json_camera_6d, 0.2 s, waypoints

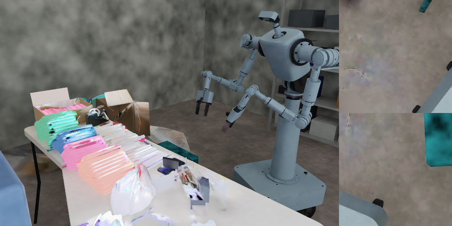R 243 4 2288, -20 98 2, -58 -13 80, 88. L 386 98 2006, -36 75 55, 56 -29 77, 88. Base. Head 0 63. Camera 887, 0 -94 -34
{"right": {"position": [0.243, 0.004, 2.288], "rotation": [-0.790, -0.147, -0.596, -0.581, -0.134, 0.803], "gripper": 0.088}, "left": {"position": [0.386, 0.098, 2.006], "rotation": [-0.742, -0.591, 0.315, 0.562, -0.293, 0.773], "gripper": 0.088}, "base": [0.000, 0.000, 0.000], "head": [0.000, 1.097]}

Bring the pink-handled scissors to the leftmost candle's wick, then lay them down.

{"right": {"position": [0.240, -0.014, 2.268], "rotation": [-0.776, -0.137, -0.616, -0.605, -0.118, 0.787], "gripper": 0.087}, "left": {"position": [0.378, 0.074, 2.051], "rotation": [-0.688, -0.613, 0.388, 0.645, -0.272, 0.714], "gripper": 0.088}, "base": [0.000, 0.000, 0.000], "head": [0.000, 1.096]}
